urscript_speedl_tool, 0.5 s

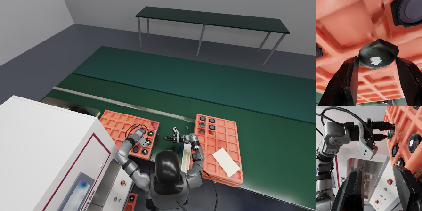R 51 946 439, -100 1 1, 1 98 20, 34. L -182 999 450, -30 94 16, -58 -5 -82, 44. Camera 1104, 0 78 63, 100 0 0

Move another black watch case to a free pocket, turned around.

speedl(in_tool([0.000, 0.000, 0.000, 0.00, 0.00, 0.00]), a=5) # right
rq_move(146) # right
speedl(in_tool([-0.026, 0.053, 0.010, -0.24, 0.00, -0.63]), a=5) # left
rq_move(148) # left
